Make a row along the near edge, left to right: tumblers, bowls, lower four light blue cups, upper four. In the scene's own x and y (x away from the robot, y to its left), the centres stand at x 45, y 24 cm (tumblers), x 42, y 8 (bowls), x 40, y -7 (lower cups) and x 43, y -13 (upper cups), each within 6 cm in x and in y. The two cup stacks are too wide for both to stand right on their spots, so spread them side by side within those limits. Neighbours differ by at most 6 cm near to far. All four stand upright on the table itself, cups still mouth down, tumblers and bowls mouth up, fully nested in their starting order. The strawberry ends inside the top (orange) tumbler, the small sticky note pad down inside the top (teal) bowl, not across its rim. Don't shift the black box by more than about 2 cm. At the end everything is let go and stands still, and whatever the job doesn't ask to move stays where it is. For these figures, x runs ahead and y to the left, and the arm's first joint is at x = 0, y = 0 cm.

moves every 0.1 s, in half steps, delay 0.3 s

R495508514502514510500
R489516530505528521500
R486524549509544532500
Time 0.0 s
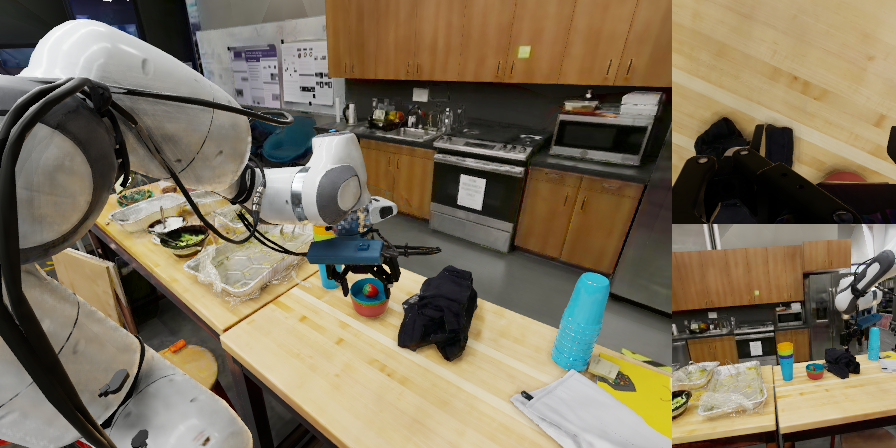C526 R512618401514599497407515535087e440511310

R486528560509554538500
R487532572510564546500
R484534580510570552500
R482536586510574555500
R482536589510574555500
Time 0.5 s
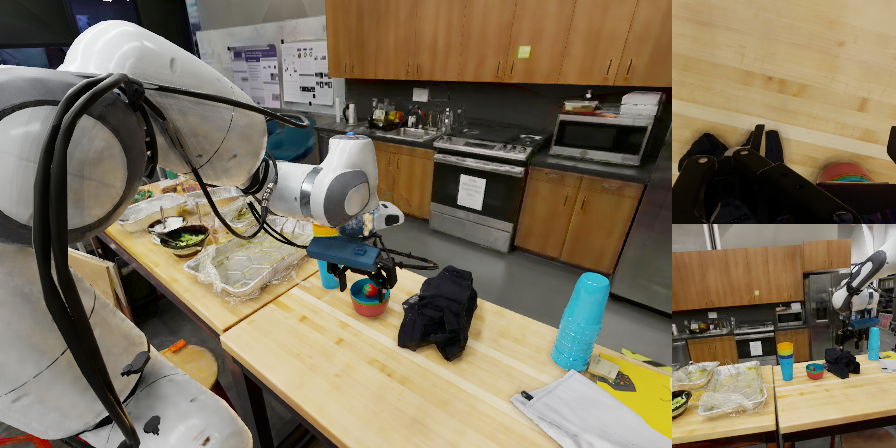C526 R509621405503600500413502550087e443511314

R482536589510574555500
R482536589510574555500
R482534589510576555500
R482532589511576556500
R484532590513576555500
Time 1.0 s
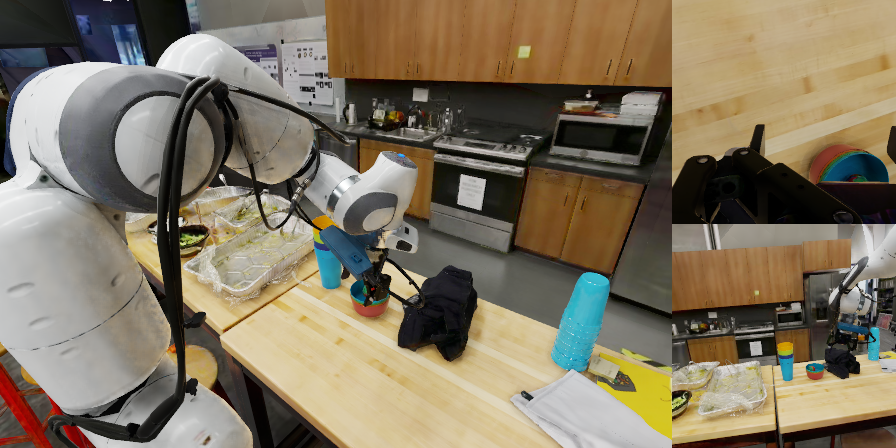C526 R504629420471594517453471583087e454512328

R486534590511576553500
R490536588510576552500
R492536587510576552500
R492538587511576550500
R490538588511576550500
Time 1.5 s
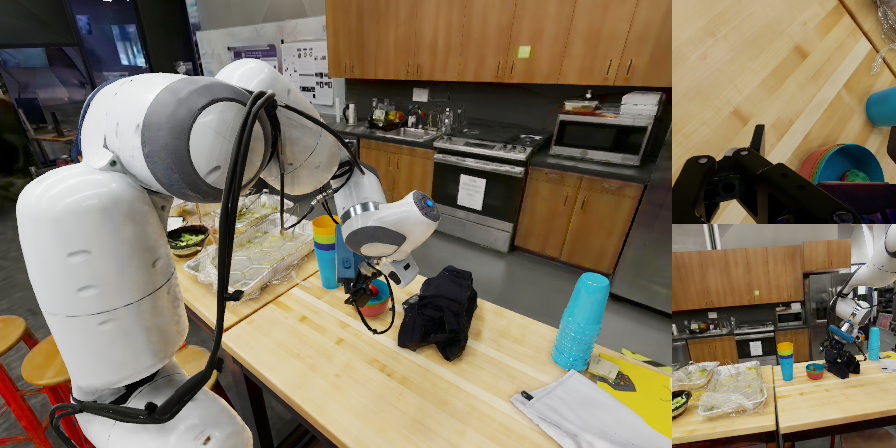C526 R499635435454578543508456589087e461515339

R488540586510576552500
R484542580507576552500
R483544576507576552500
R481542575507576552500
R482540570508572551500
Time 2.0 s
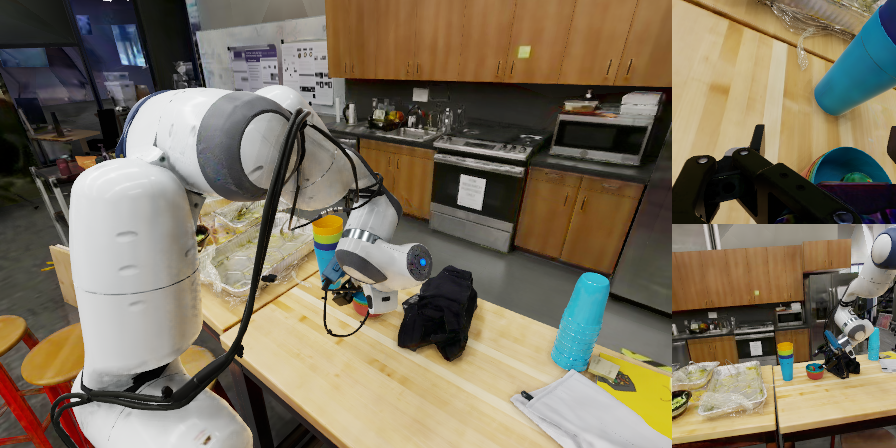C526 R497642451458556571561460568087e466520348

R485540567508570548500
R490534553506558541500
R495530544506548532500
R499522540504540525500
R502516540506538524500
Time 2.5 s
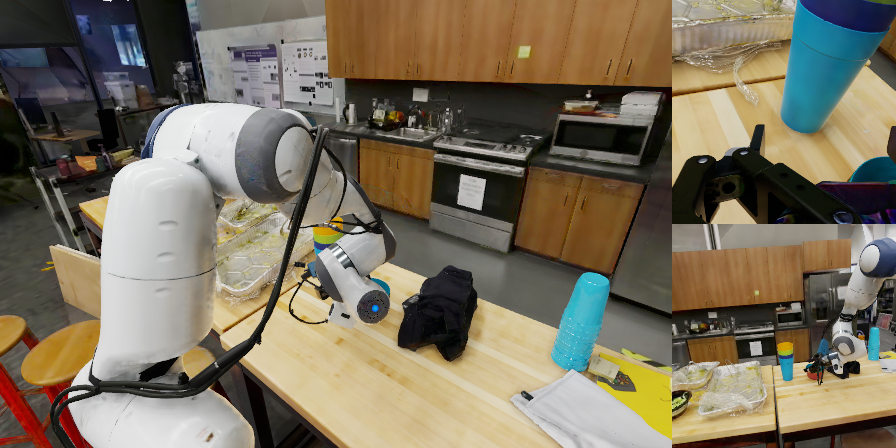C526 R493648466480540590594484529087e468524357

R502510531505526515500
R503506521503514508500
R505502512502508504500
R508498510
R506496508
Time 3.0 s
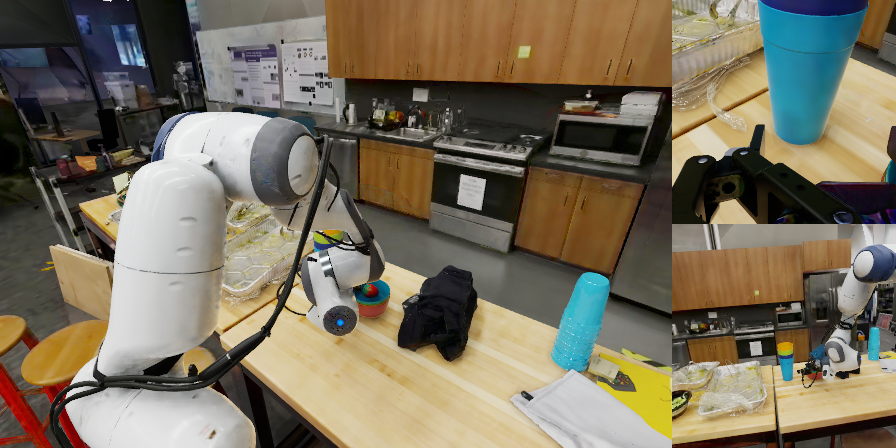C526 R491653471495535594600499506087e468528362

R505498507
R505498507
R503498506
R502500504
R502500504
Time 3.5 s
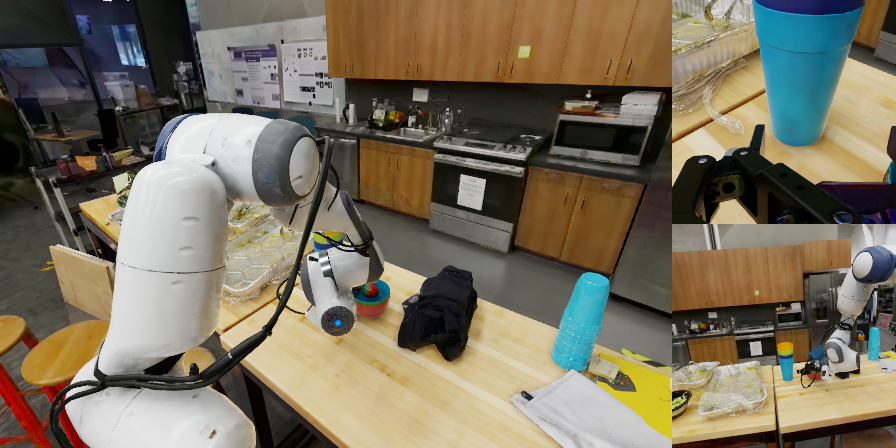C526 R492653472496535594600500504087e468528363

R502500504
R502500504
R502500504
R502500504
R500500503
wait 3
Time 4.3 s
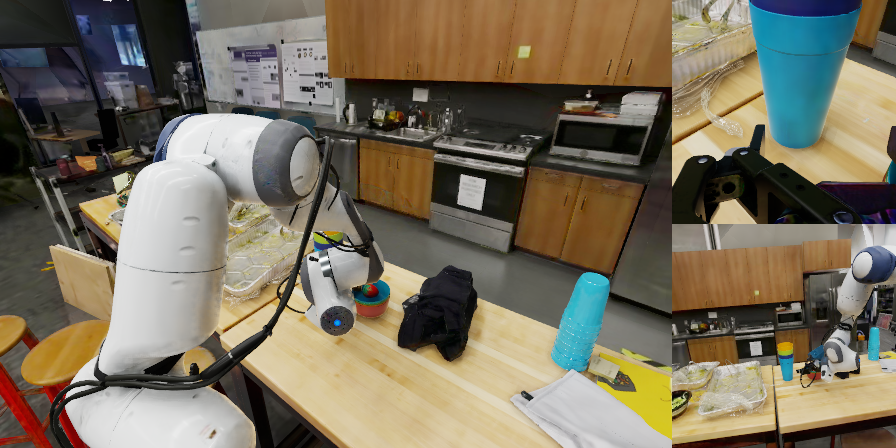C526 R492653473497534594600501503087e468528363

hold
R495508520
R491516540
R486526560
R481534572
R484536569
R489534560
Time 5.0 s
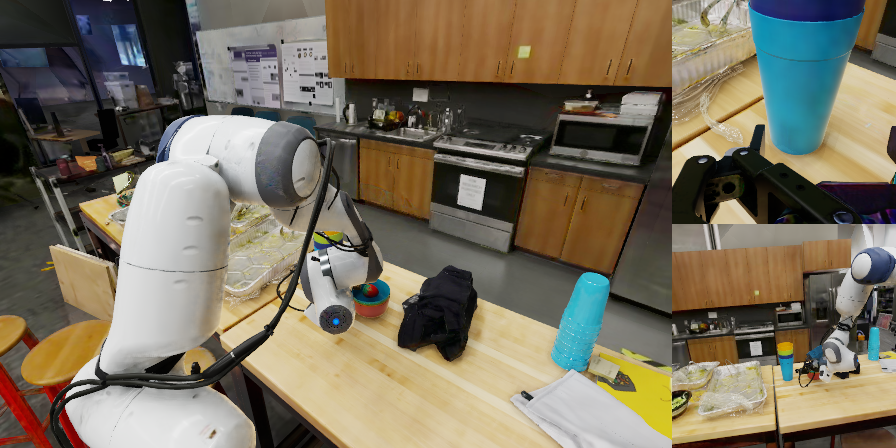C526 R492653476497533594600501502087e468530365

R496530553
R501526547
R502522545
R501522544
R501522544
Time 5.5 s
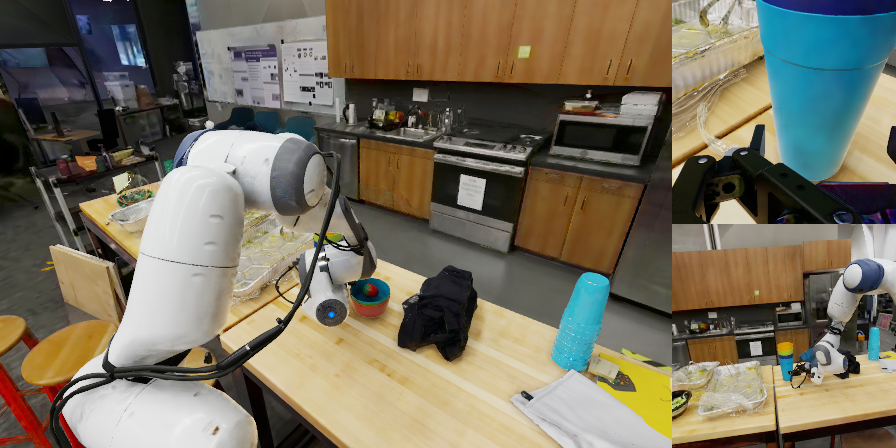C526 R489657486497533594600502503087e469536372

R499522543
R501522544
R501522544
R500516533497500497460
R500512521497500497460
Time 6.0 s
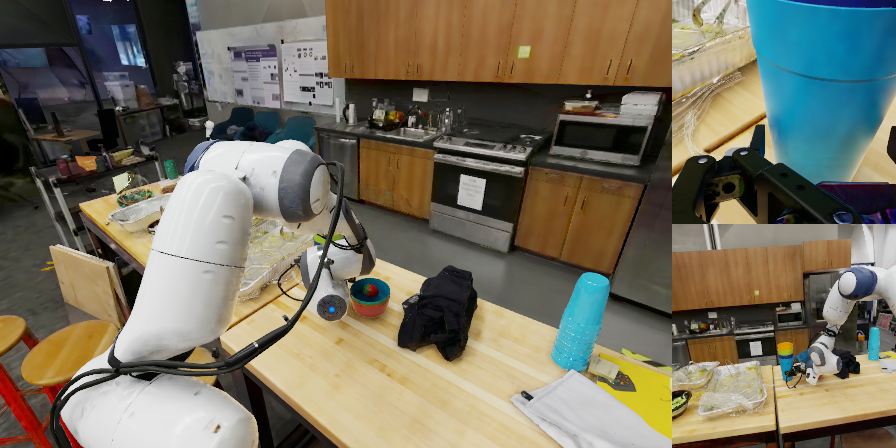C526 R489660494497533594600502503087e470541376

R499508510497500497460
R502506504497500497460
R501506501497498497460
R500506500497498497460
R500506500
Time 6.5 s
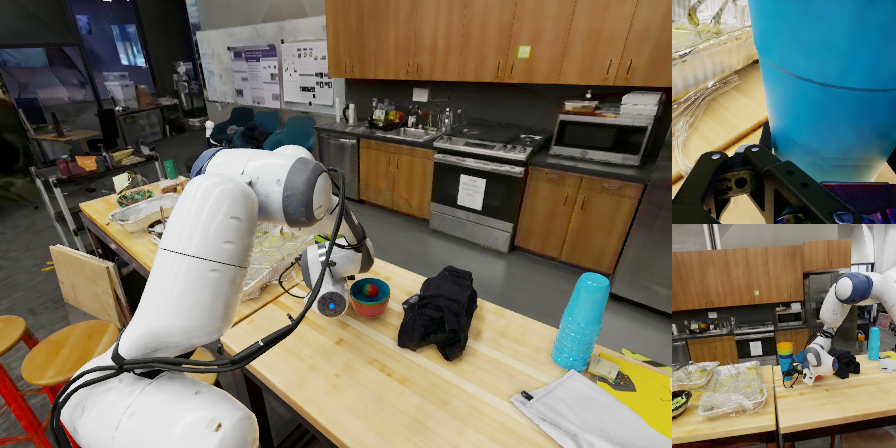C526 R489662499497533594600501503077e470544379

R500506500
R500506500
R500506500
R500486500
R500464500
R501446499
R498428496
R496432496
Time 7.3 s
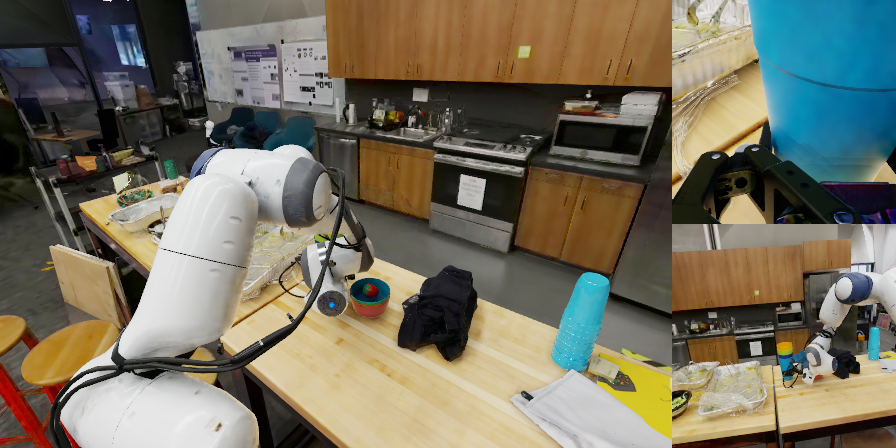C526 R489662499497534594600501503077e470544379

R493442493
R490458491
R489470488
R489474488
R489474488
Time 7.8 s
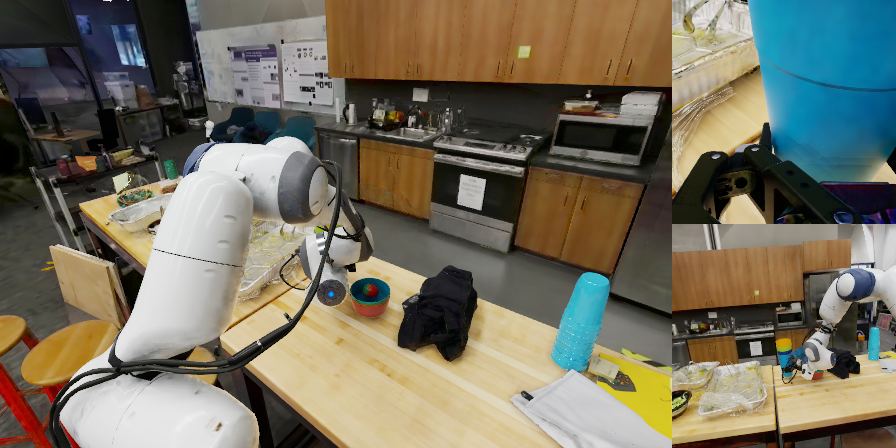C526 R490656500499535594600499502077e469541377

R489476488
R491478486
R491480486
R492480488
R491478489
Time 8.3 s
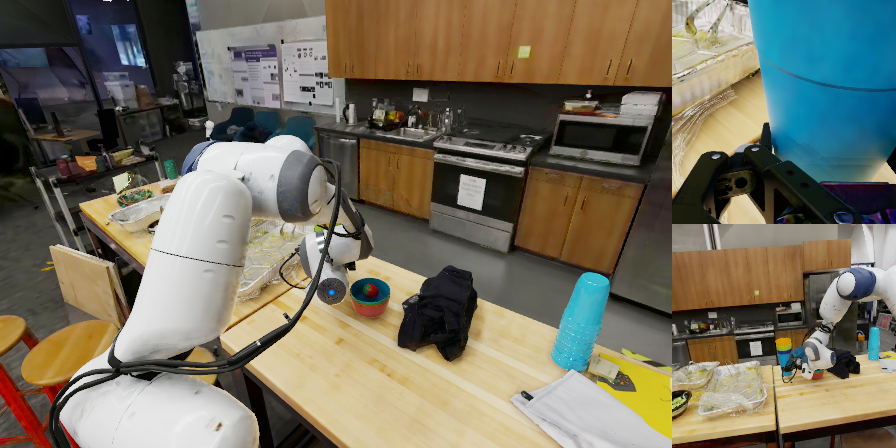C526 R490655500498535594600499503077e469541377

R491478489
R491478489
R491478489
R491478489
R494480489
R495484493
R498490496
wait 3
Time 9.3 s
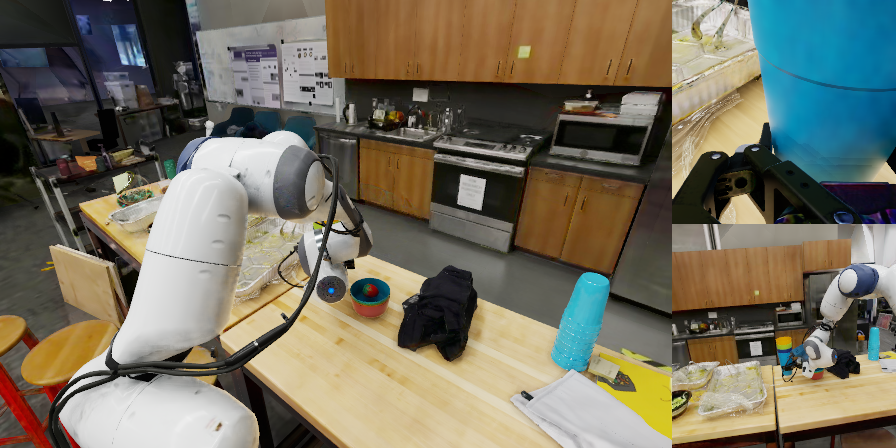C526 R489653499497535594600500503077e468539375

hold
R489502477500492500490
R478504450500482500490
R458502409501466501490
R447498374504456501490
R428494349503448503490
R412492340504444504490
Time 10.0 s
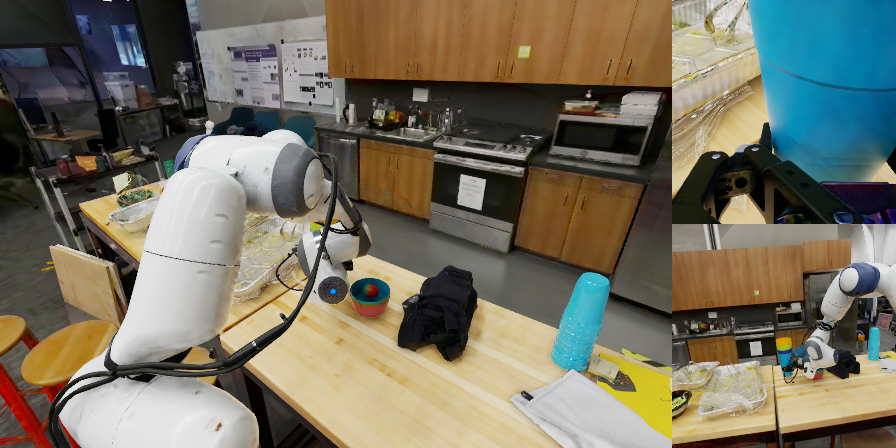C526 R486654495491536593600500510077e468537373

R390488344504440504490
R375486355504438504490
R369486374504440504490
R368484392506444503490
R392492419504456501490
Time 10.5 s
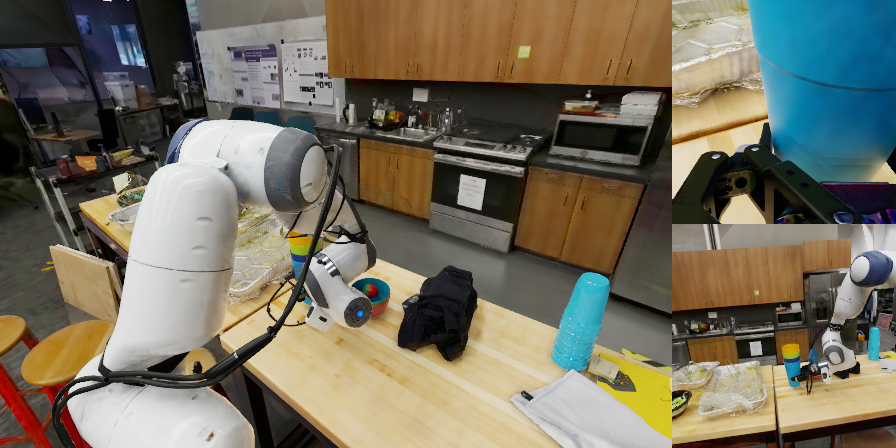C526 R470657469458536583589500545077e470530365

R416500444504466501490
R445510469506478500490
R467516486508486500490
R484524499508492500490
R495534506508496500490
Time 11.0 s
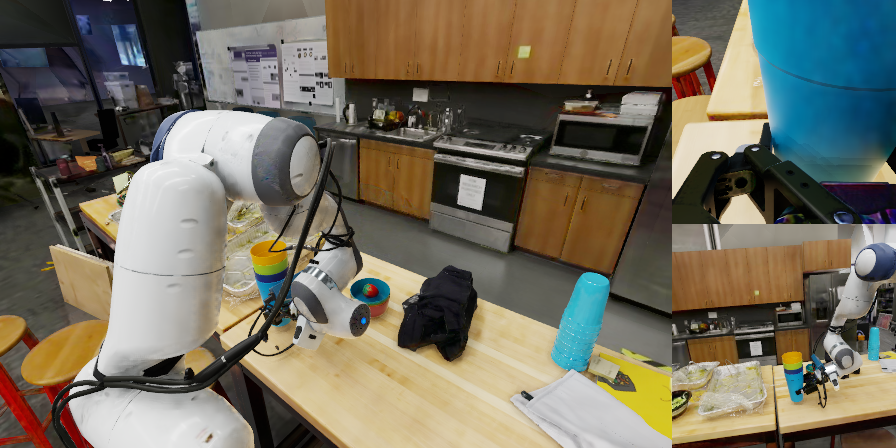C526 R448658450433536565571503571077e468527361

R499530510507498501490
R502522515507498501490
R505512521509500502514
R507508522508500500510
R508508521508500500510
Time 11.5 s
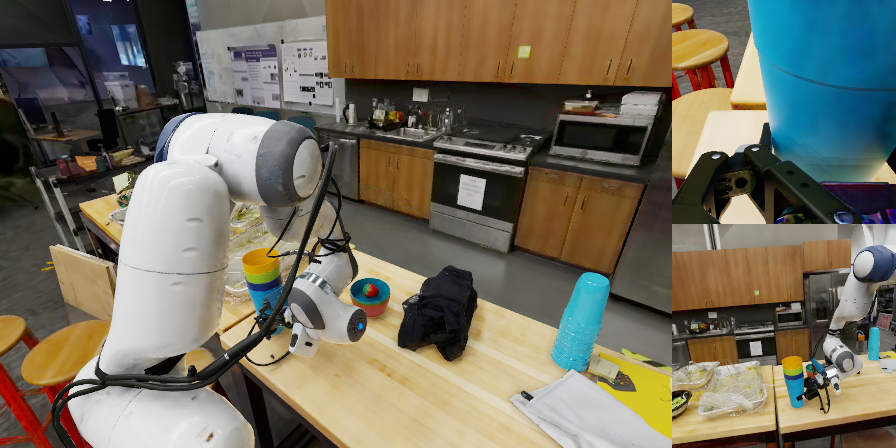C526 R444661447431537562567503574077e469528363

R510508522508500500506
R510508522508500500500
R508510521508500500500
R508510521507500501500
R510510519507500501500
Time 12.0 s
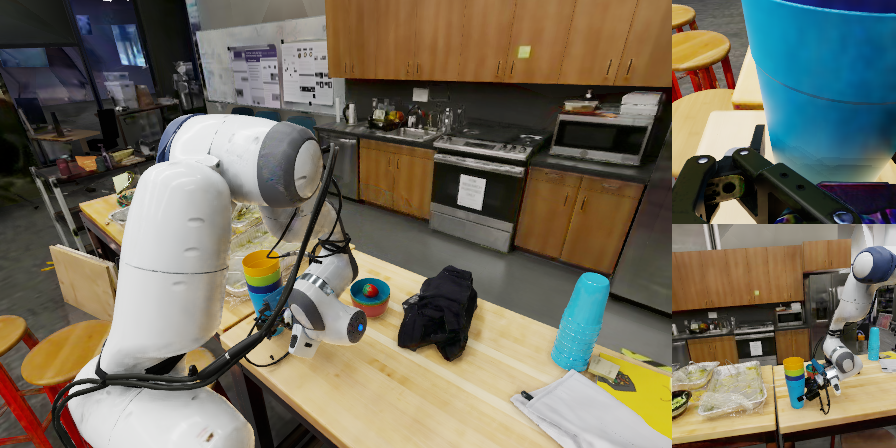C526 R444661447430536562567503574087e469529363

R510510519506500500500
R510512519506500500500
R510512519506500500500
R510512519506500500500
R510512519506500500500
R510512519506500500500
R508512518506500500500
R506510514
R506508508
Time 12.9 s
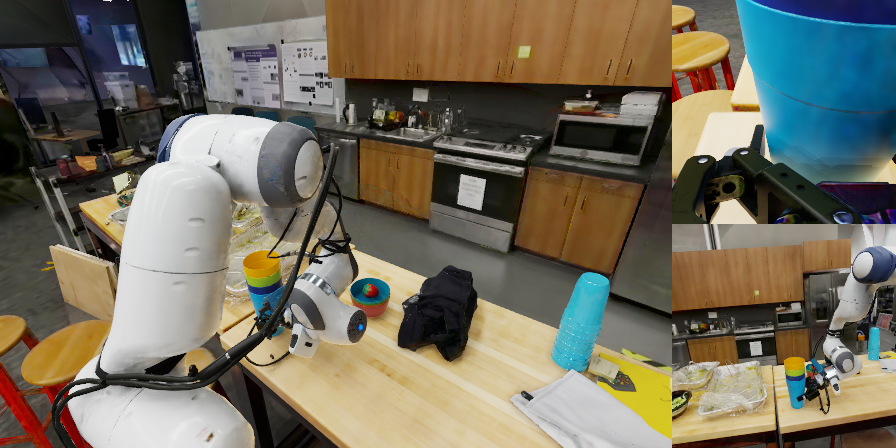C526 R444661448430536562567502574087e469529363

R506504505
R507500504
R507498504
R506498503
R506498503
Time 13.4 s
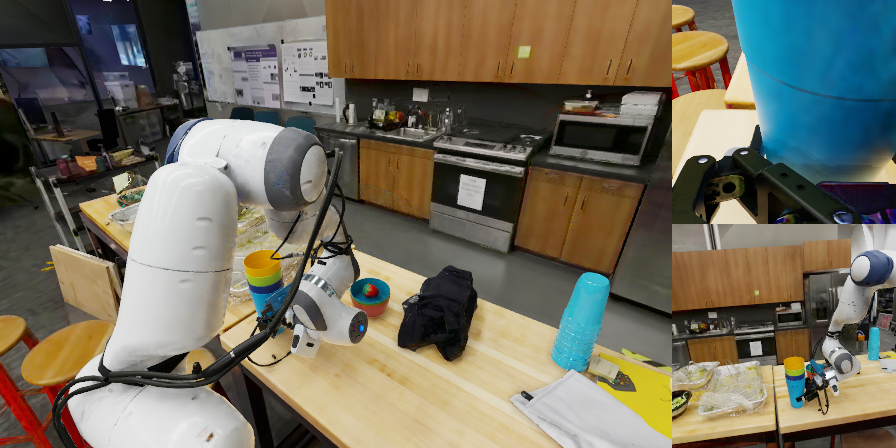C526 R444663449430535562566501575087e470531365

R506498503
R506498503
R506498503
R506498503
R506498503
R506498503
R504500501
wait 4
R513492482
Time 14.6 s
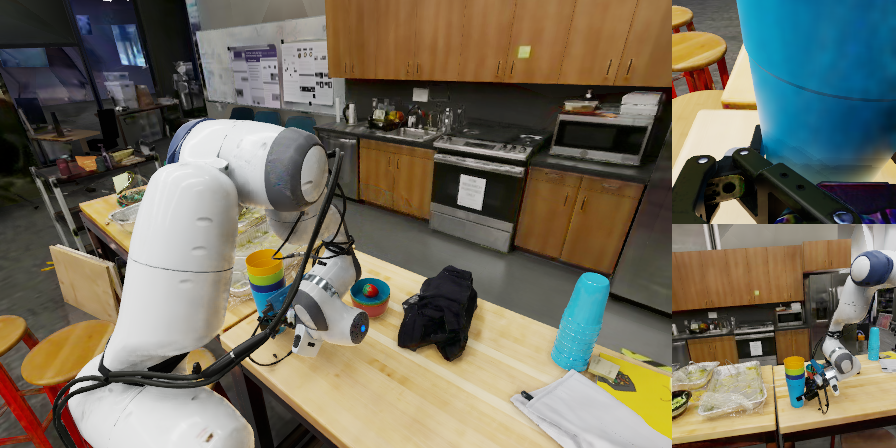C526 R445662449430535562567500575087e471531365

R526484465
R552472442
R567460420
R577446411503492494500
R580438411505484488500
R566440433509462475460
R551448455512446465460
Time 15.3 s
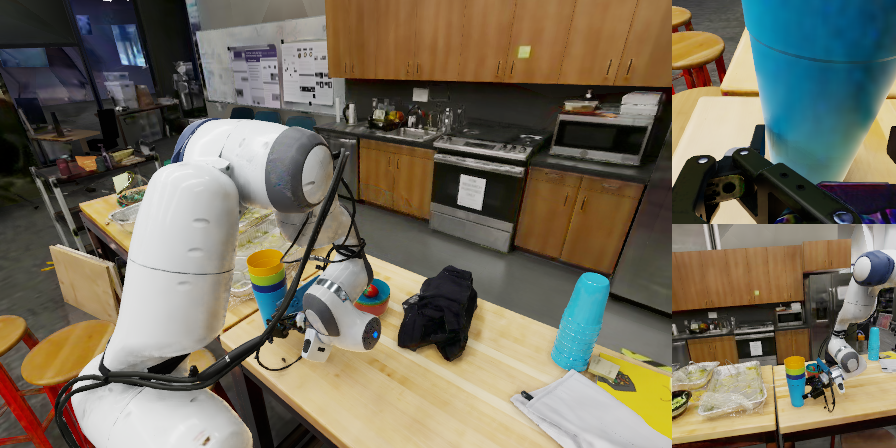C526 R454661444430534563567500574087e473530362

R537458482516434455460
R530468503519428452460
R526478513520426451470
R525484517519424449480
R525486520519424449490
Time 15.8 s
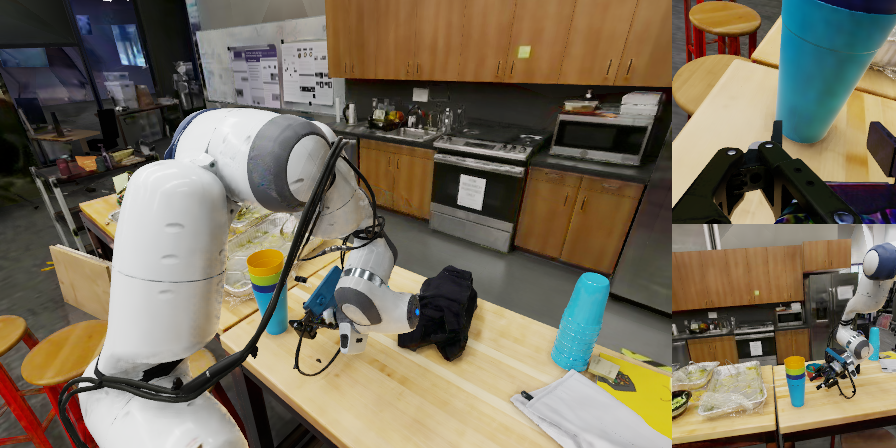C526 R467654434423542547545484588059e474526355

R528490523520424448500
R531492522521424449500
R534494525521424449500
R535496526521424449500
R537496531523424448500
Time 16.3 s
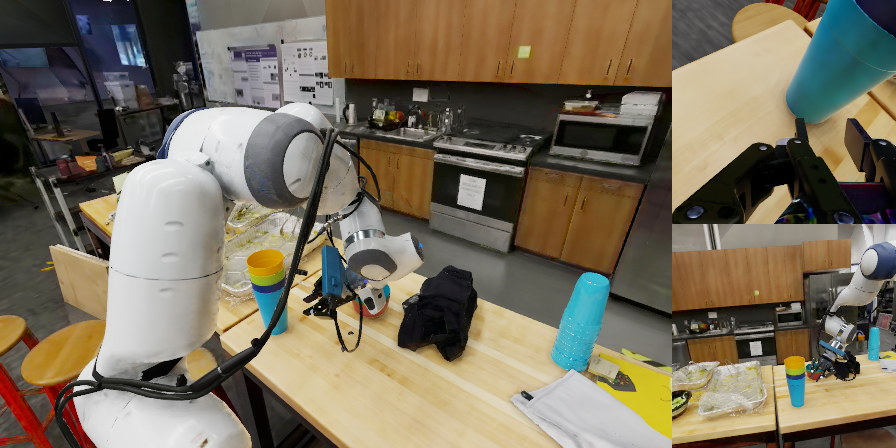C526 R473650436423561518494465594034e471526357

R539496535524426446500
R539496535524426446500
R537492536525426445500
R539486535527424446500
R536480535527424446500
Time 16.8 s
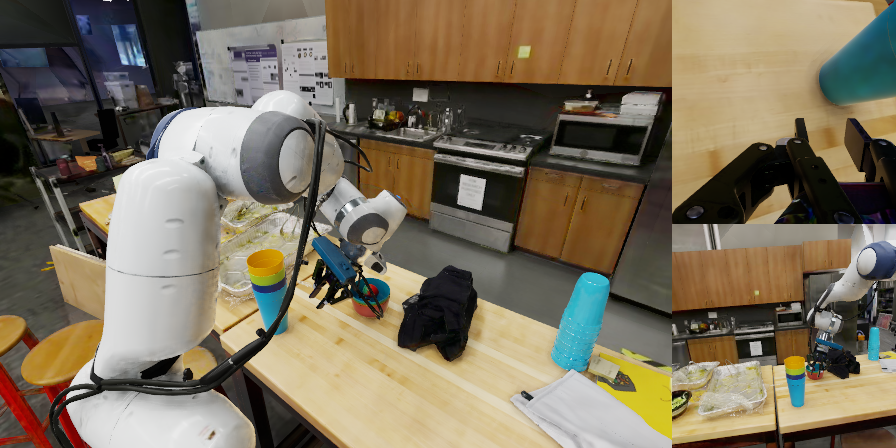C526 R479649439439579496447463576034e468525359

R534474534528424448500
R533472532528424448500
R531472528528424448500
R528472523528422448500
R524470521529422450500
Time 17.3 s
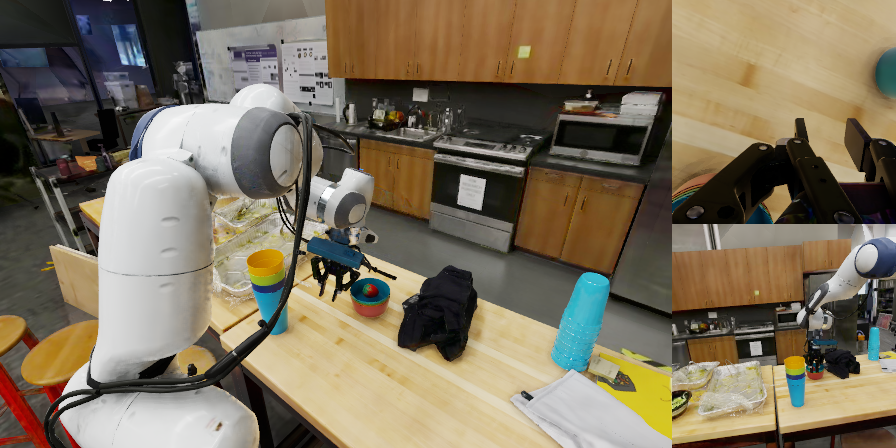C526 R487649444470594486410478538034e463524360

R519470520530422452500
R517468520529424453500
R511468515525436460500
R503470511521448468500
R499470510518456474500
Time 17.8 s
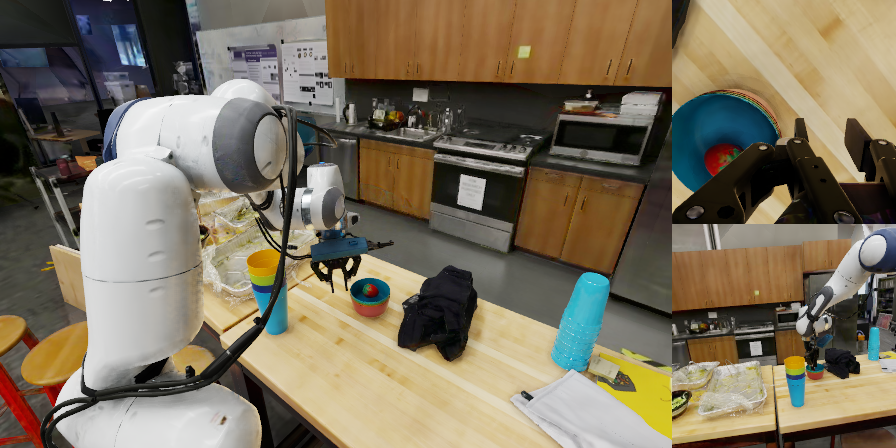C526 R496648449509599495401509487034e459521356

R498470511517458478500
R491472510515470484500
R485474508514480491500
R481474507510486495500
R479476508510490498500
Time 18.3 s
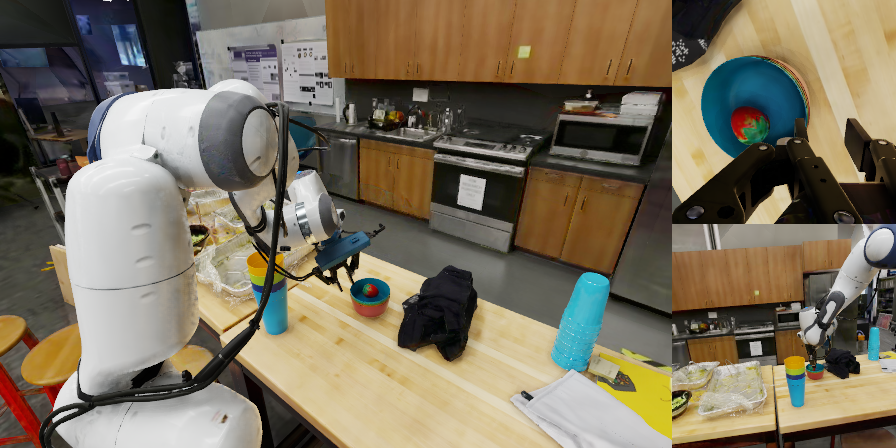C526 R501646451526596507411527462034e457519353

R479476508510490498500
R479476508510492498500
R481476507510492498500
R481476507510492498500
R481476507510492498500
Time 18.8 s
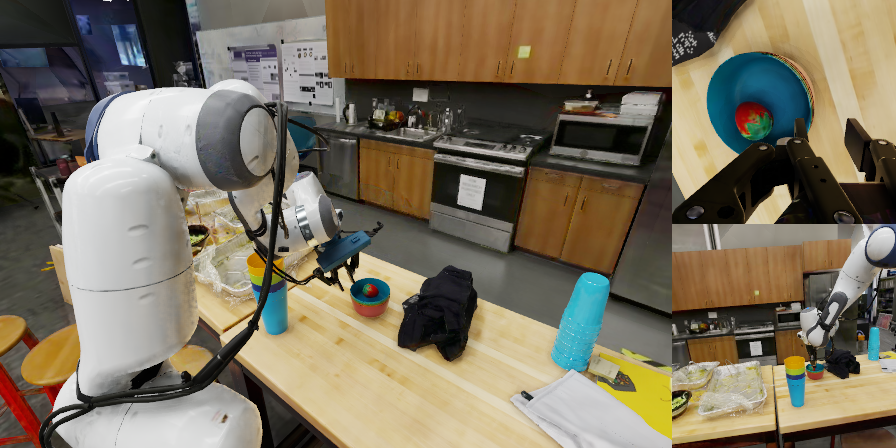C526 R501646451528595510414530458034e457519352

R481476507510492498500
R481478507510492498500
R481478507508492497500
R482480502507494498500
R485482502507494498500
R486484504506496500500
R489486503504496498500
R489486503504496498500
R489486503504496498500
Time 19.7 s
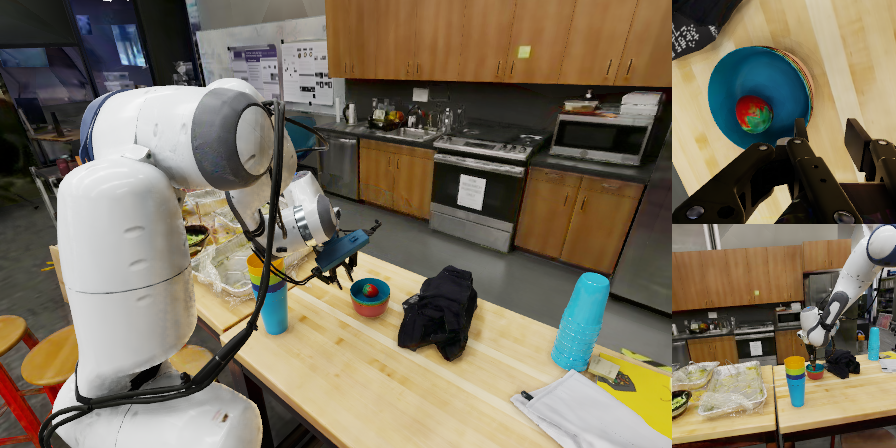C526 R500645452528595512415531457034e457518351

R489486503504496498500
R489486503504496498500
R489486503504496498500
R489488503504496498500
R492492500
R496496499
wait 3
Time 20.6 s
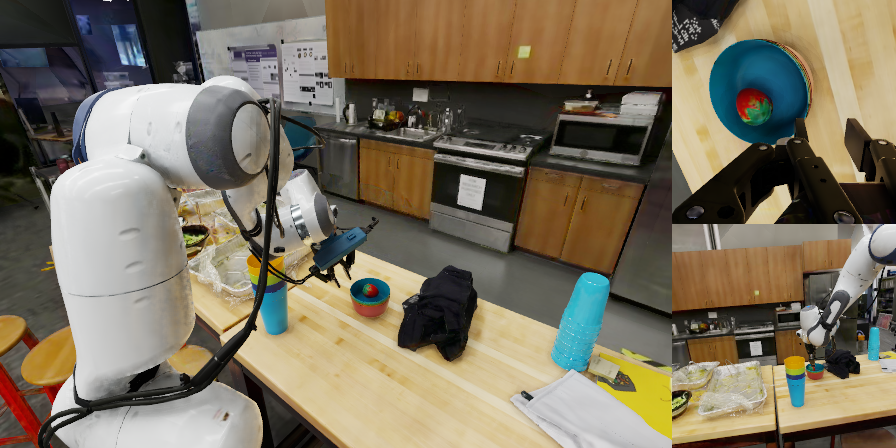C526 R499643452529595514416532456034e456518349

hold
hold
R506524505
R515546508
R522568512
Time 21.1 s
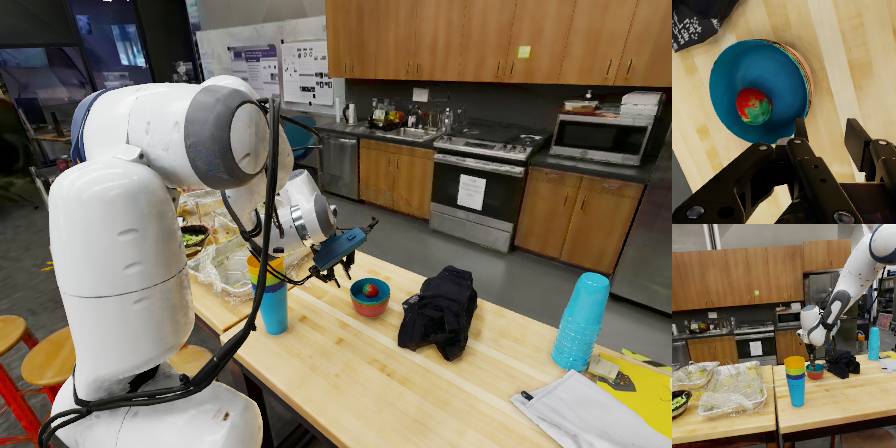C526 R499643452529595515416532456034e456517349

R525586517
R524588521
R524584524
R524576530
R527570533
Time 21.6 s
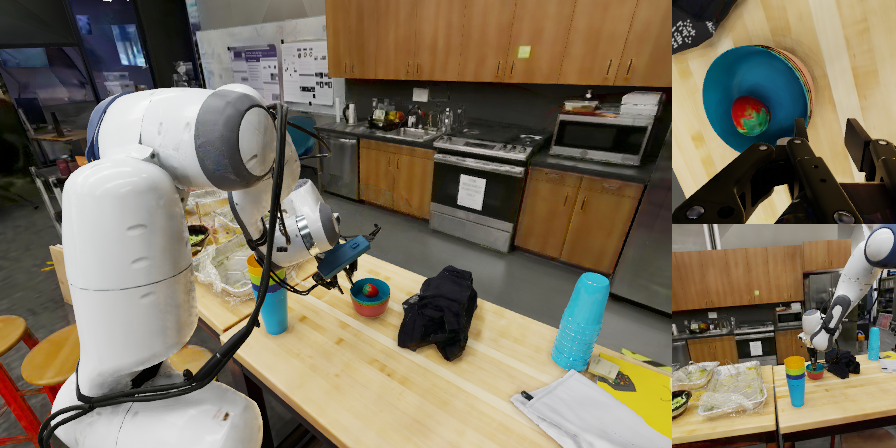C526 R501648451529594515417533455034e457519352

R526568534
R527568533
R521552530500504500466
R516538528500504500466
R513524525501504499469
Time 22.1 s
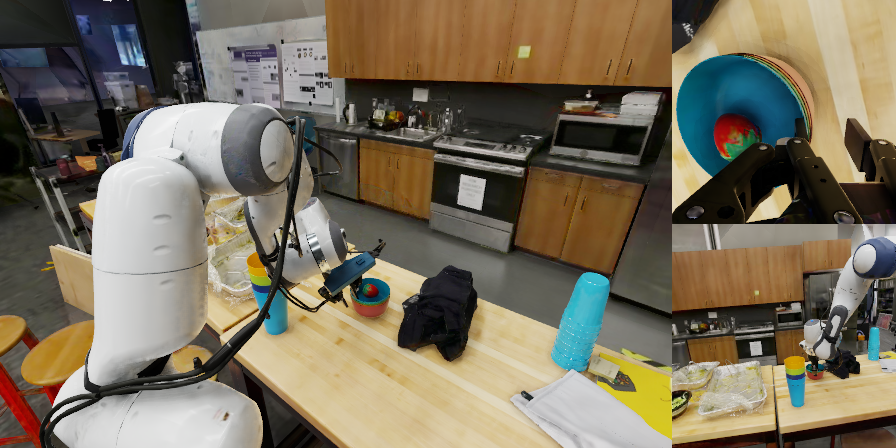C526 R504661452528595515417532455034e461524361

R508516521501504499479
R508514518500502500489
R507516517500504500491
R507516517500502500491
R507516517500502500491
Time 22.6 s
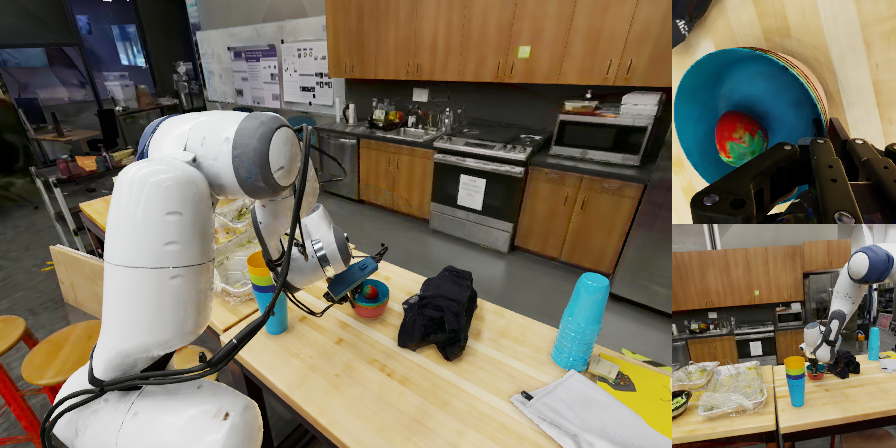C526 R505665454529595515417532455008e462527364

R507516517
R507516517
R507516517
R506516514
R503494511
R503470506
R500452503
R499436499
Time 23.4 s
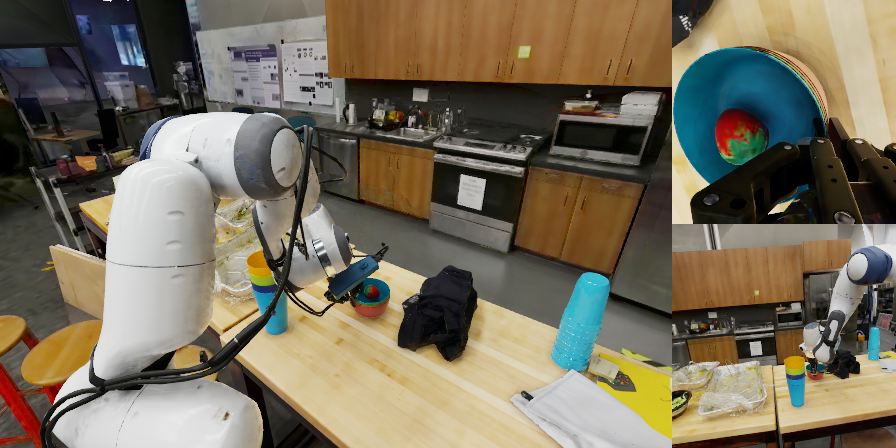C526 R506665455529594516417533455008e462528365

R498440493
R498450487
R498464485
R496476480
R496482480494500503491
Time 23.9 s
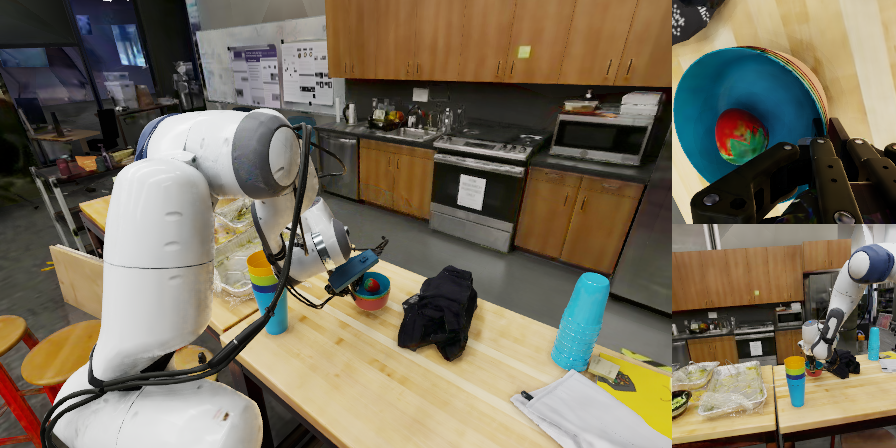C526 R506661458530594517417534456008e462527364

R495482482494500503491
R495482482
R495482482
R495482482
R495482482
R495480485
R496484486
R495490488
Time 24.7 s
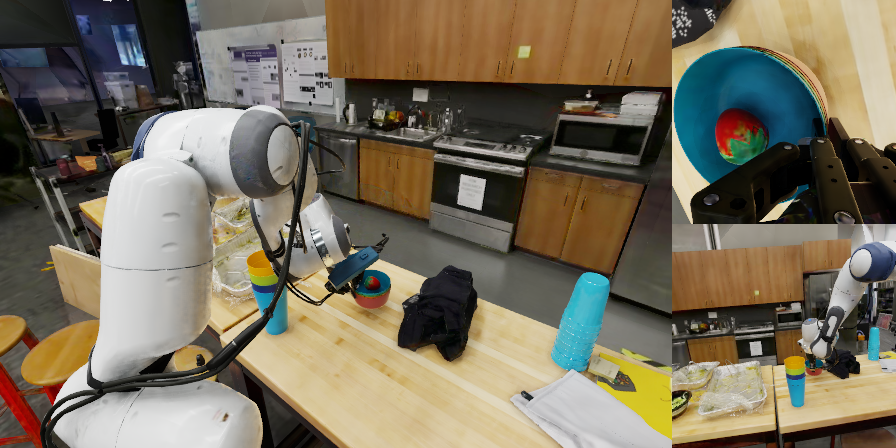C526 R507659458529594516417534456008e462526363

R495496490
R495500490
R495500493
R497500492
R495500493
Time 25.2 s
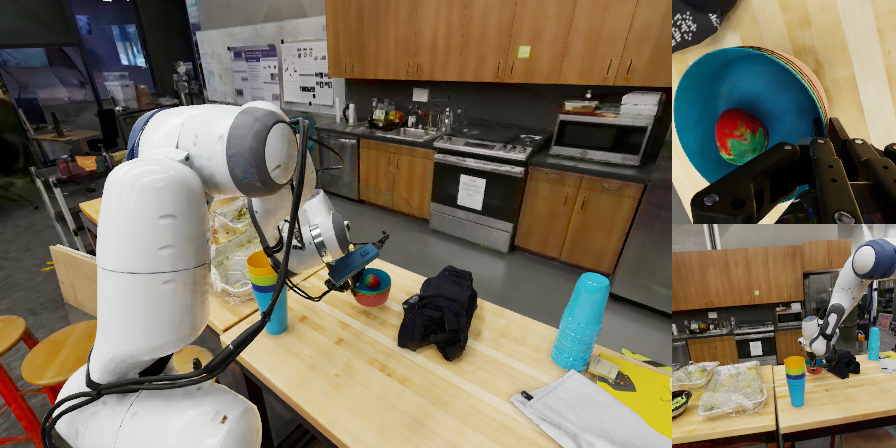C526 R507657457529594515417533456008e462525361

R495500493
R495500493
R497498494
R498498493
R498498493
R497498494
R497498494
R498498496
R498500496
R498500496
R498500496
R498500496
R498500496
R498498496
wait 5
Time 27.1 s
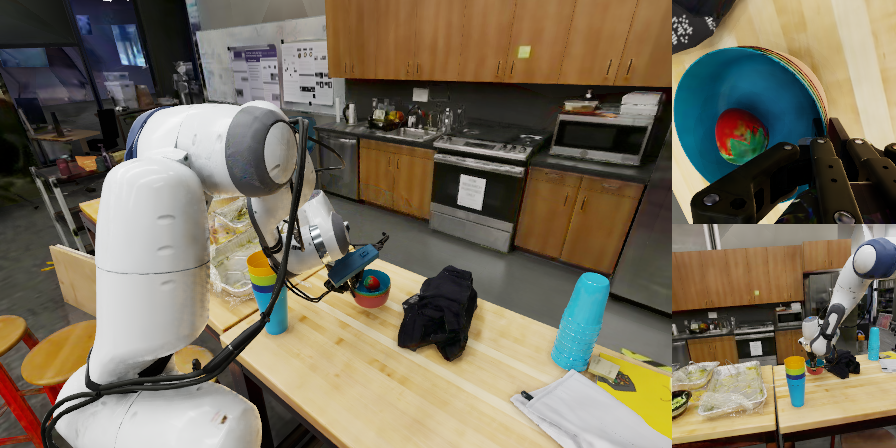C526 R506657456529595515416532456008e462524360

hold
R483496482
R468490463
R440482430
R418474402
R399474382
R390476371
R387486366507502498491
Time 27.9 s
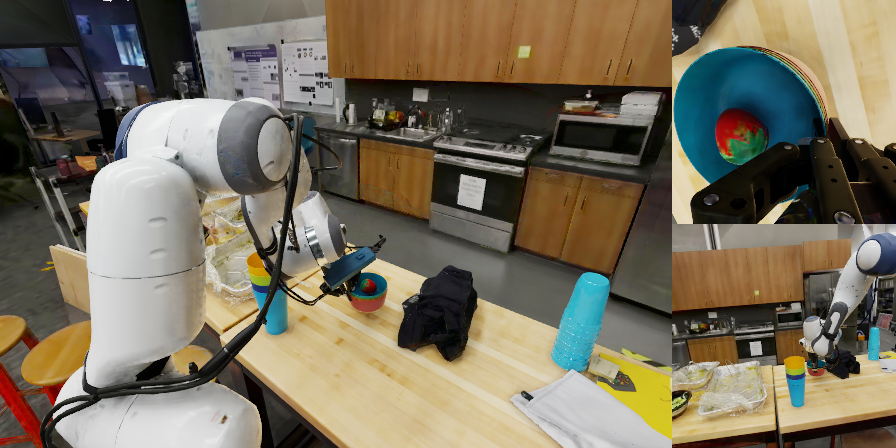C526 R502657450528595514416531455008e460522356

R387496366508502500491
R394508378508502500491
R404516392508502500491
R428522424508502500491
R448526453509502502491
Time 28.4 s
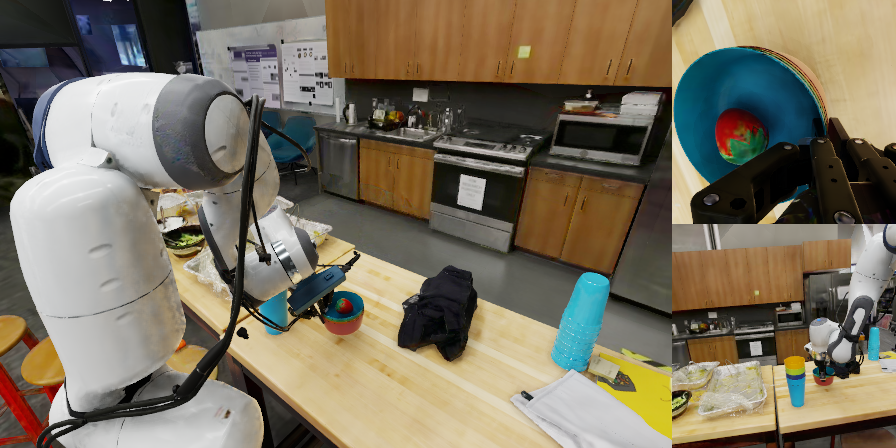C526 R483656427529595512417531454008e453514340

R466530481509502502491
R479534497509502502491
R488538508507502501491
R491546513504502504491
R495538517504502504491
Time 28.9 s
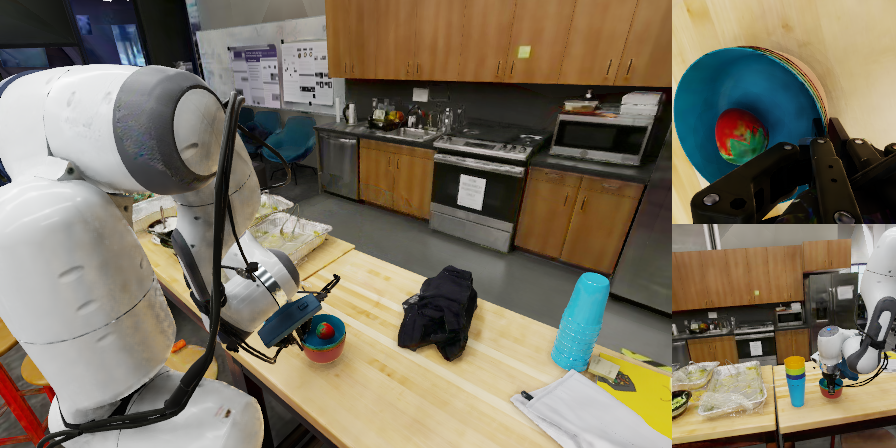C526 R472661411530595513417532454008e450512333

R497528524504502504491
R499518528506502505525
R499516526504502504525
R499516526504500504525
R498516523504500504515
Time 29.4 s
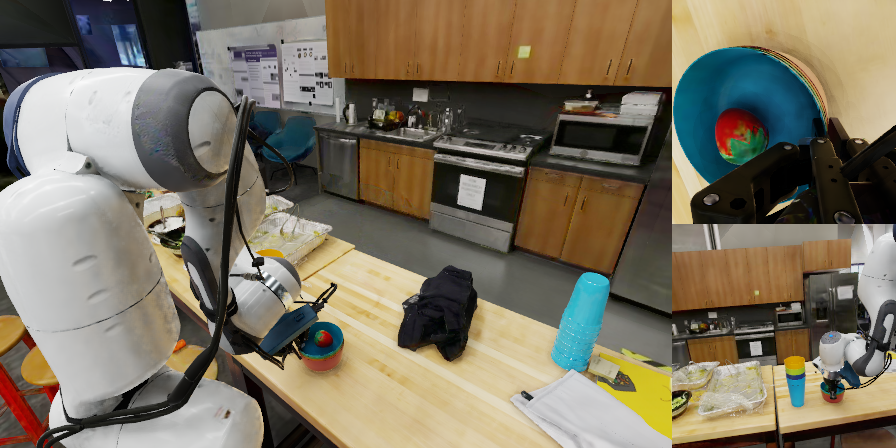C526 R471665410531594513417534455008e451513336

R498514523504500504506
R498514523503500506500
R498512523503500506500
R498512523503500506500
R497514521503500506500
